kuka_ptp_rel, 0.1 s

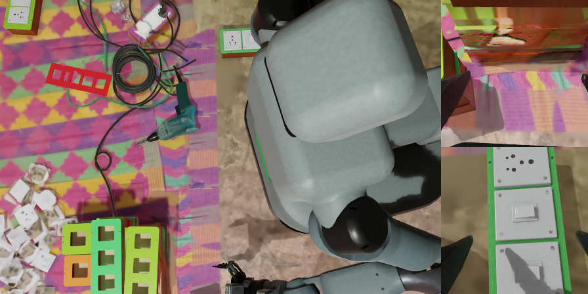R joints -145 70 46 90 38 15 -14, -107 -459 103, 50 -12 -86, -23 -97 0, 101. L joints 118 -62 -50 -115 -23 9 19, 300 329 229, 78 -23 -59, -29 -96 -1, 101. Camera 213 117 1421, -4 -16 -99, -96 27 0

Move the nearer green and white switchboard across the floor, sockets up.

R: PTP_REL {A1 0.71, A2 -0.01, A3 -0.30, A4 -0.78, A5 -0.16, A6 0.17, A7 -0.01}
